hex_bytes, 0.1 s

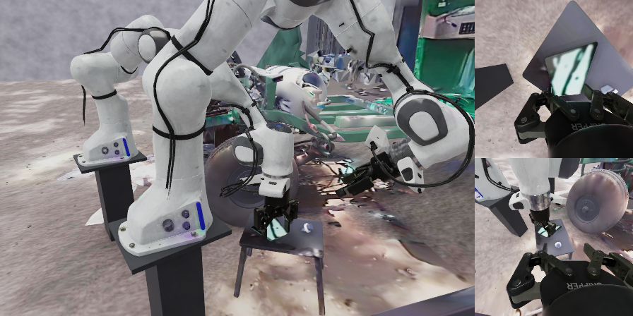R 297 383 766, -68 63 37, 47 0 88, 88. L 119 544 771, 1 100 0, 91 -1 41, 77. Camera 761, 0 35 93, 100 0 0

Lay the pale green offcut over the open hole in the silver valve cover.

8008008008008008000047FF7FF787800800800959
